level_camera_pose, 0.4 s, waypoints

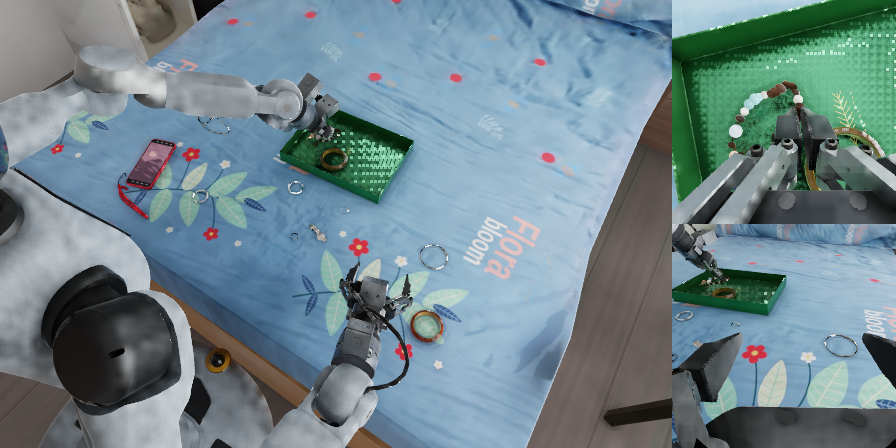R 96 862 453, 28 28 92, 96 -2 -29, 98. L -5 974 928, 42 81 40, 70 0 -72, 7. Camera 1011, 0 84 55, 100 0 0
R524716363528528592596498471098 L499744482542581540570500428007

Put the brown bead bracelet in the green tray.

L498748482541582541570500429024
